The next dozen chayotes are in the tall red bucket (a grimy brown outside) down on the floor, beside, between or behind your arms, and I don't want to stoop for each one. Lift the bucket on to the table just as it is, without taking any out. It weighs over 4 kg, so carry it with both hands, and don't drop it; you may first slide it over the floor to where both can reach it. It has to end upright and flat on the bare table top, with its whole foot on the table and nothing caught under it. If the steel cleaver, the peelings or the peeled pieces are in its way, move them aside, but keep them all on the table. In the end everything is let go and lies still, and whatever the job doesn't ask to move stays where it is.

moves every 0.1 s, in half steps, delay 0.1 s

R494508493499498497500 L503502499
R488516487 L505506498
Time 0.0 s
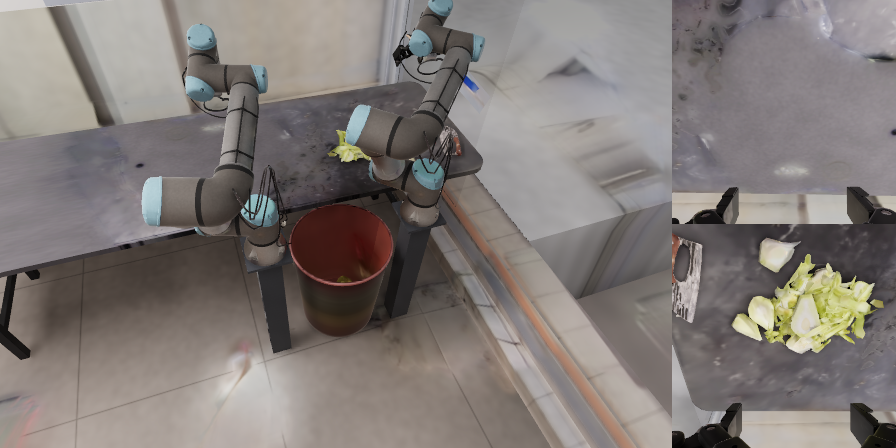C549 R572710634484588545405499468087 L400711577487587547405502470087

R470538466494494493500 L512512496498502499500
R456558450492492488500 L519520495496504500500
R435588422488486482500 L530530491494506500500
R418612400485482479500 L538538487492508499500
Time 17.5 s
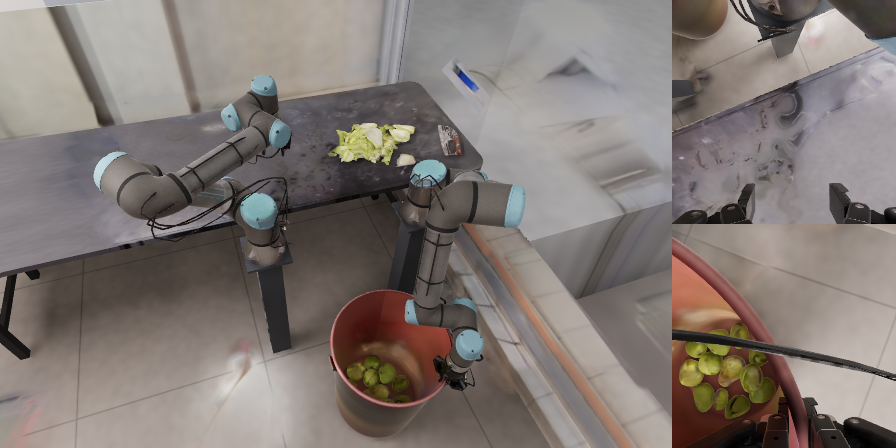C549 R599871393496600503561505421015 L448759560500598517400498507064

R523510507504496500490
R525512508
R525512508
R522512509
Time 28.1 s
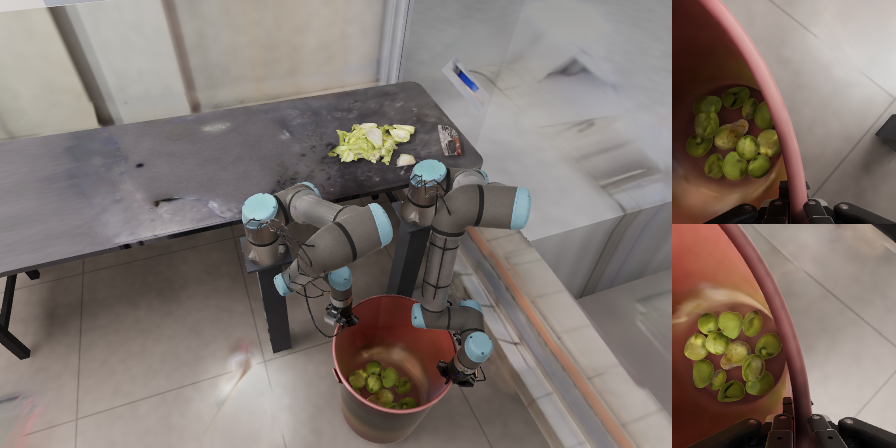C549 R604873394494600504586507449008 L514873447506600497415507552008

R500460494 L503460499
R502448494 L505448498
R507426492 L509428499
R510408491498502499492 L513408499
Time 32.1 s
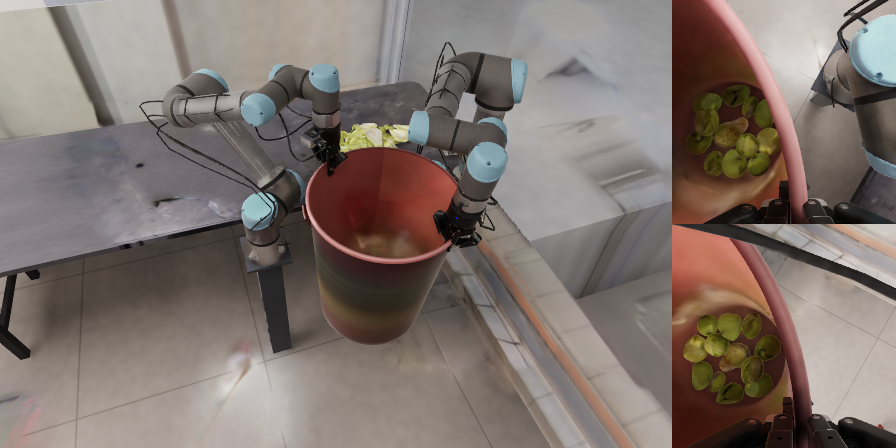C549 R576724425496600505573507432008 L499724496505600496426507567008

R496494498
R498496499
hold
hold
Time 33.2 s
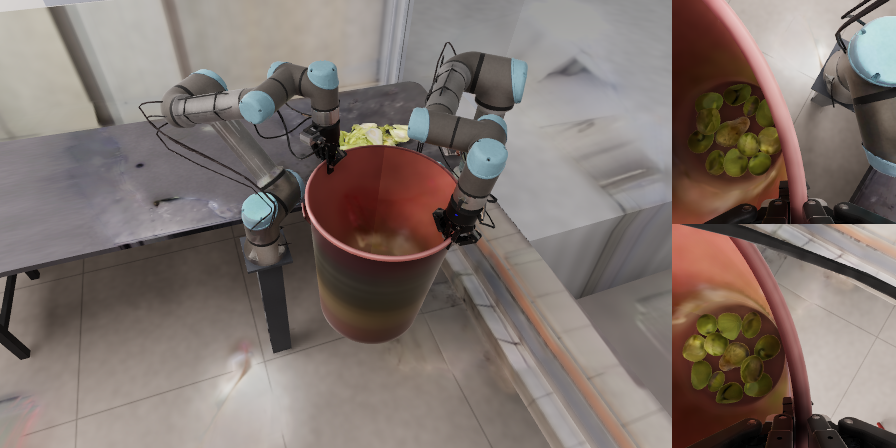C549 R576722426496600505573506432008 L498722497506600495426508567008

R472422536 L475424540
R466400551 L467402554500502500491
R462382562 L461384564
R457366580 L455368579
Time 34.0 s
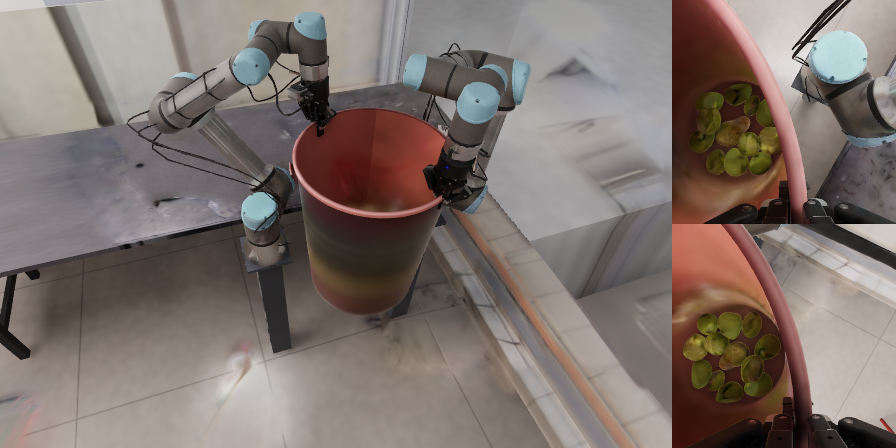C549 R566694442496600505573506432008 L489694513506600495427508568008

R461396633500496500492 L443396624
R462416640500496500492 L444418628500494500491
R463430645500494500492 L442432632500494500491
R462446653500492500492 L437448639500492500491
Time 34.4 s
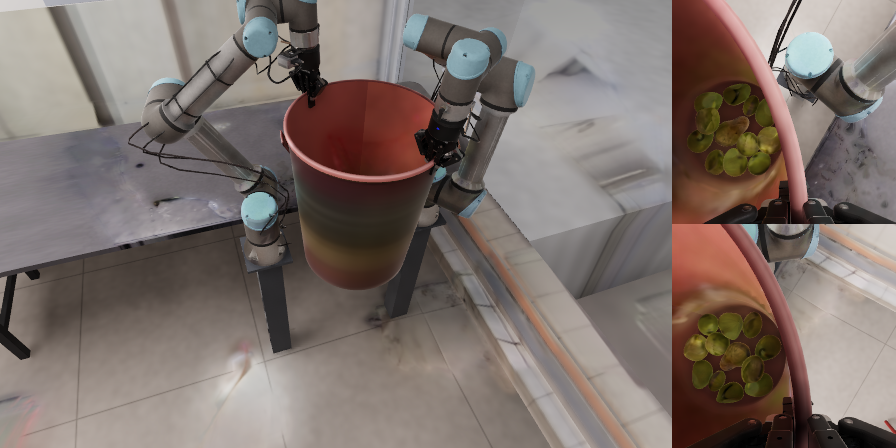C549 R561682458495600505574507433008 L482682528506600495425507566008

R461458659500492500492 L431460643499492502491
R459470660500490500492 L428472639499492502491
R457480658500490500492 L425480636499490502491
R457488649500490500492 L424488624499490502491
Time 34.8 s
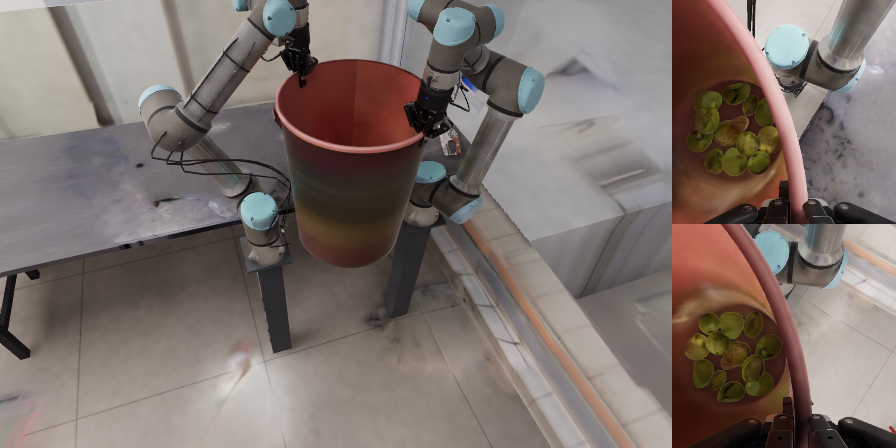C549 R556676478495600504577507436008 L475677545506600496423507564008

R453494641500490500492 L425492614500490500491
R454498630500490500492 L425496604500490500491
R455500622500490500492 L427500595500490500491
R453504615501490498492 L428502587500490500491
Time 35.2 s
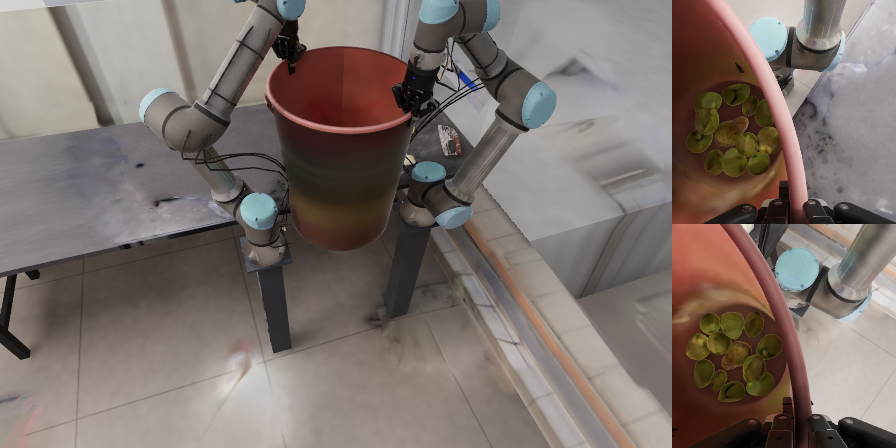C549 R550675495494600504579507439008 L466676559506600496421507560008

R453506610501490498492 L428504581500488500491
R454508609501488498492 L427506574499488502491
R454508607501488498492 L426508569499488502491
R453510606498486499492 L423510566499486502491
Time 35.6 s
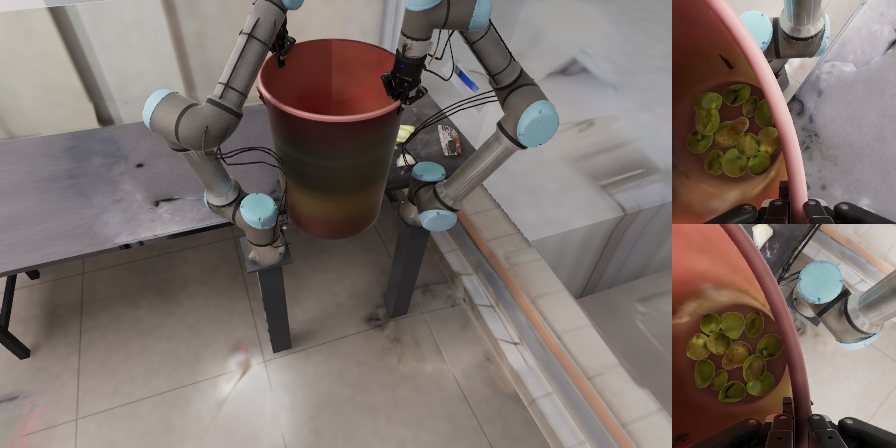C549 R544675508494600504582507443008 L457676568506600496418508556008

R453512606498486499492 L422510563500486500491
R451514610498484499492 L419512560500484500491
R450514611500482500492 L418514559500482500491
R447516619500480500492 L411514559500480500491
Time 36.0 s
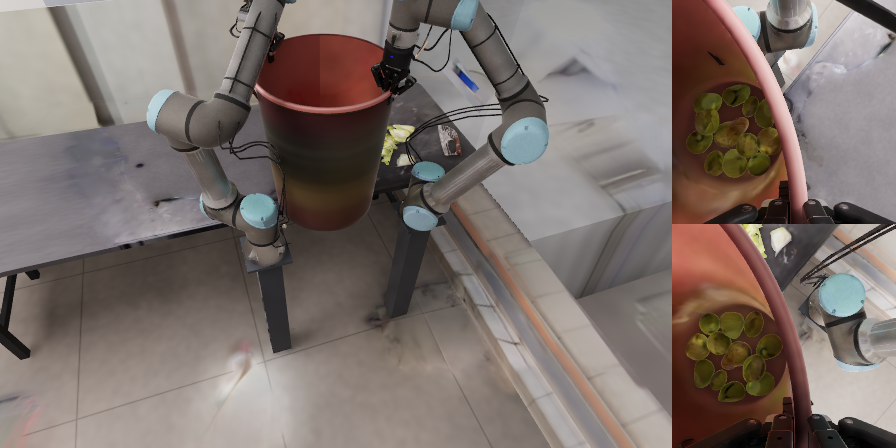C549 R538676521494600504585507448008 L448677576506600496414508551008

R444516626500478500492 L407516559500478500491
R438516641500476500492 L396516564500476500491
R433518654500474500492 L387518566499474502491
R424516666498472499492 L379514569499472502491
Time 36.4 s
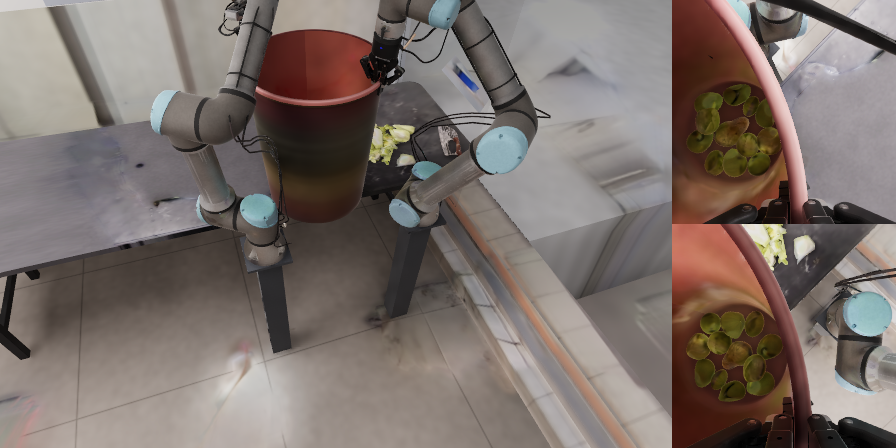C549 R531678537493600503590508457008 L437679583507600497410508543008

R418514676498470499492 L371512573499470502491
R415510677498470499492 L373508574499470502491
R413504676500472500492 L375504574500472500491
R417504663500474500492 L387504571500474500491
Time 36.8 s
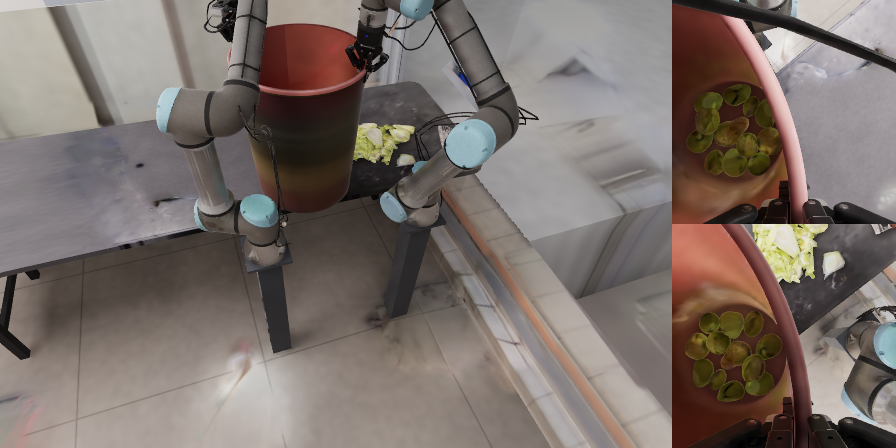C549 R522679557493600502594507468008 L422680592507600497405507532008

R420504649500478500492 L396504565500478500491
R427510632500480500492 L409510558500480500491
R432516619500484500492 L420518554500484500491
R442528600500486500492 L434530546500486500491
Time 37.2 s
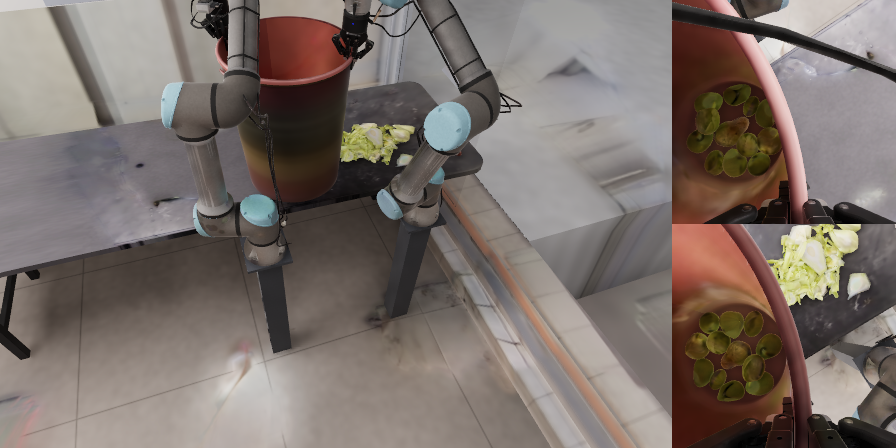C549 R512680575493600501597507477008 L410680599507600498403508523008

R448538585500488500492 L443540539500488500491
R462544562500492500492 L460544529500492500491
R471548544500494500492 L472548521
R480544528 L482544512
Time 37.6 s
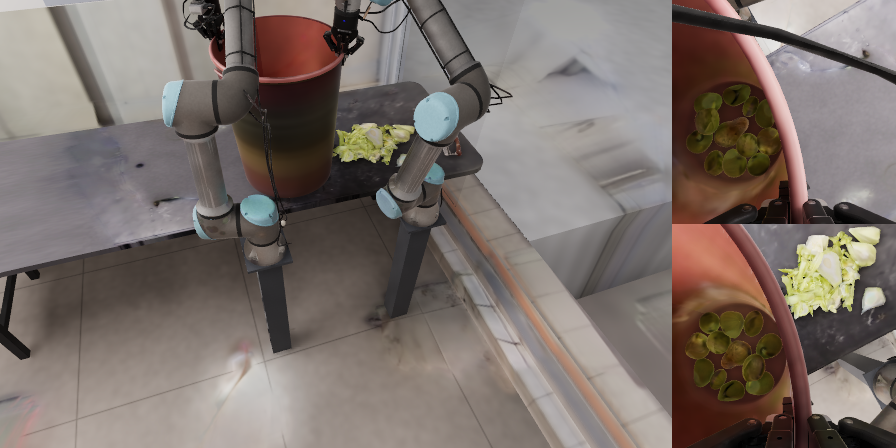C549 R507684584493600501598507481008 L403684604507600499402507518008

R486538518 L490538509
R491530511 L494530504
R493524506 L498522499
R497516503 L501514498
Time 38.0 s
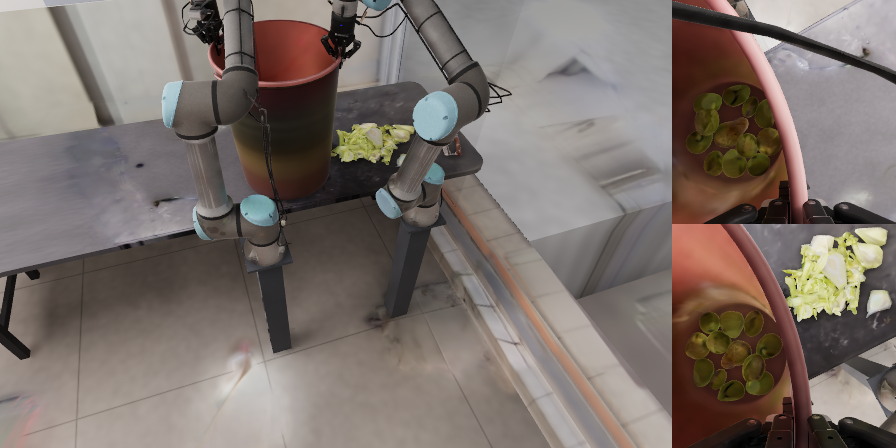C549 R506688586493600501598507482008 L402689605507600499402508518008

R497510503 L501508498
R497508501 L501504498
R497504501
R497504501
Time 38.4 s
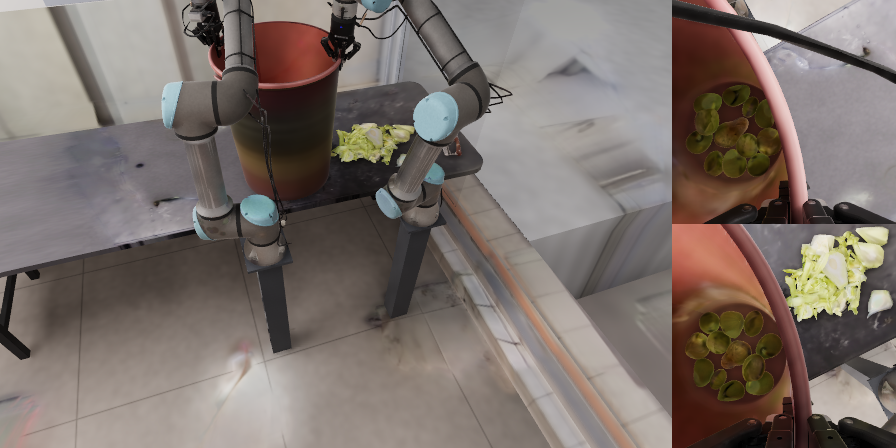C549 R506689586493600501598507482008 L402689605507600499402507518008

R497504501
R497504501
R497502501
R497504501 L501504498
R497504501 L503506499
R497506501 L503508499
R497508501 L503510499
R497508501 L502508501
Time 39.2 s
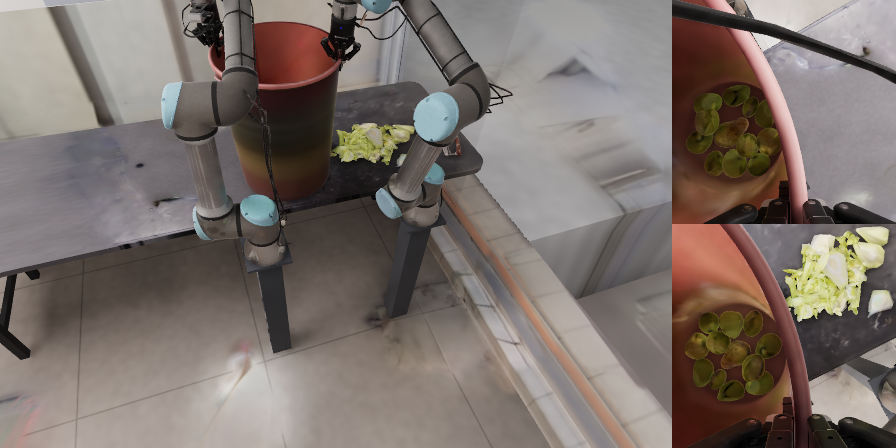C549 R506689586493600502598507482008 L402690605507600499402507518008

R497508501 L502508501
R497508501 L502508501
R497506501 L502508501
R497506501 L502508501
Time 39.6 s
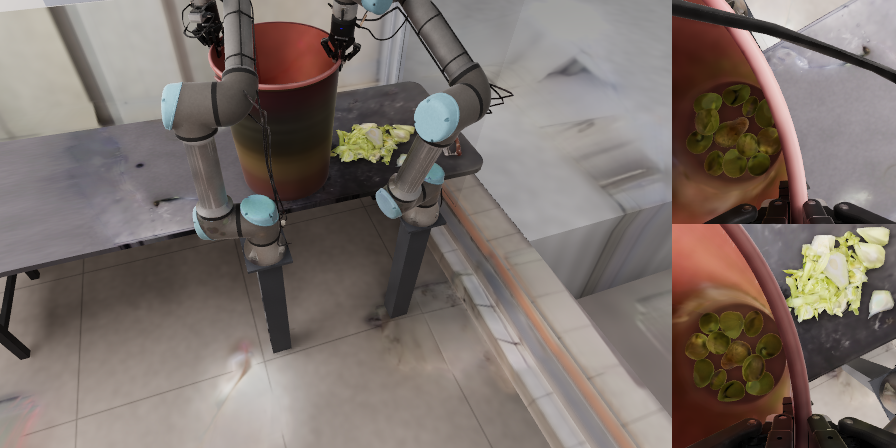C549 R506690586493600502598507482008 L402690605507600500402507518008

R497506501 L502508501
R497506501 L502508501
R497504501 L502508501
R498504499 L502506501
R501502498 L500504500
R501502498498500499540 L500504500497500501540
R501500498498500499540 L500502500497500501540
R500502500498500499540 L500504500497500501540
R500502500498500499540 L499504502497500501540
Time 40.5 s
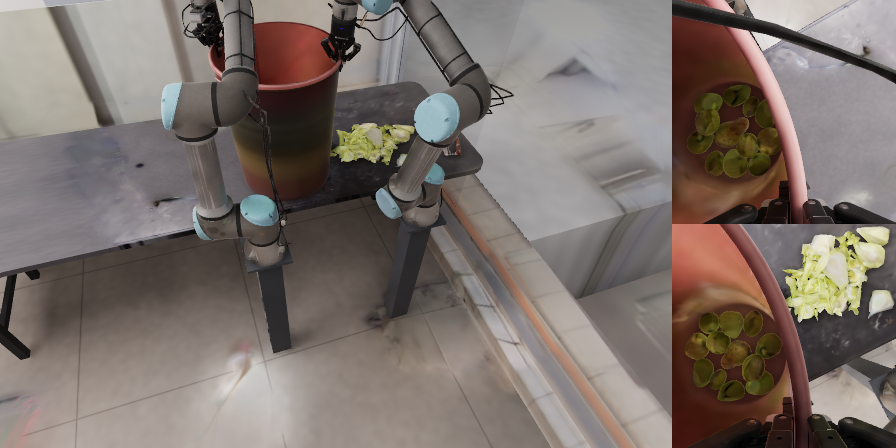C549 R506689586493600502598508482021 L402689604507600500402507518019

R502496501498500499540 L499498502498500499540
R503488499498500499527 L499490502498500499530
R503464499498500499516 L497466501498500499515
R504442500498500499516 L496444500500500500515
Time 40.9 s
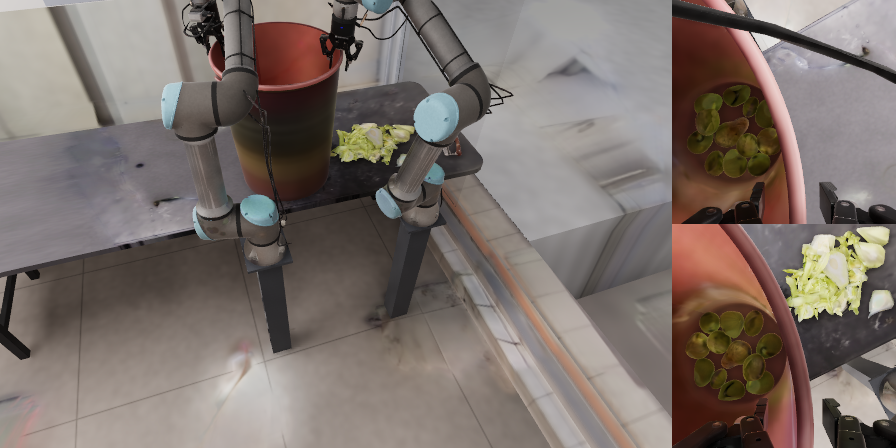C549 R506688586493600501598507482059 L402688605507600499402507518057

R507414499500500500505 L493416497510498497507
R509392499 L490394492519498497500
R510388497 L488390487523498496500
R508390497 L488392482523498496500
